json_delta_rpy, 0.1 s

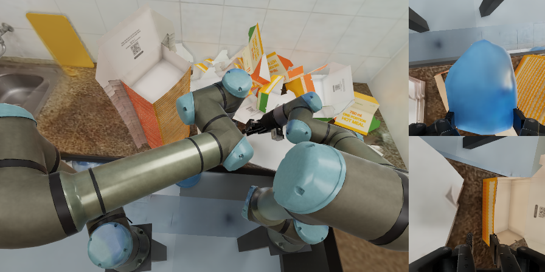R 409 -209 115, 16 55 -82, -2 83 55, 25. L 357 -39 231, 16 12 -98, 26 95 15, 71. Camera -64 64 914, 50 -9 -86, -10 -99 4

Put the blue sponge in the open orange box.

{"left": {"position": {"x": 18.9, "y": -5.3, "z": -28.6}, "rotation": {"roll": 0.0, "pitch": -1.3, "yaw": 3.4}, "grip": 0.69}}
